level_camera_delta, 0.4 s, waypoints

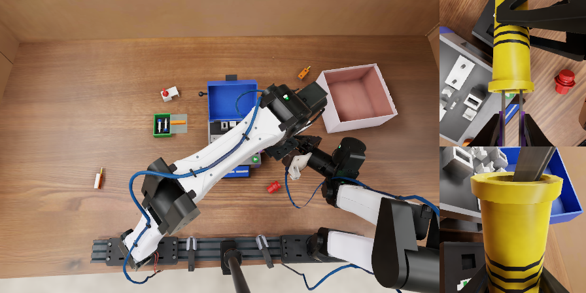R 194 693 243, -70 30 64, 19 -79 58, 34. L 135 622 203, 9 99 7, 60 0 -80, 19. Camera 787, 0 95 31, 100 0 0

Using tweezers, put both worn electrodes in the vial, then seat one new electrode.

R500500500500500500487 L495490496502500498499
